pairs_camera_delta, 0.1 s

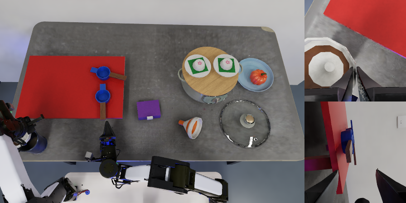R -181 99 885, -14 -91 39, 15 -41 -90, 50. L -466 99 821, -19 8 98, 87 -45 21, 3. Camera 993, 3 -38 -92

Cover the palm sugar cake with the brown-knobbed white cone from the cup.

R: position x=+10 y=-2 z=-6 rotation rx=-0.6 ry=-7.1 rz=+0.6 | L: position x=+2 y=-7 z=-25 rotation rx=-0.3 ry=+0.0 rz=-0.5 grip=-3
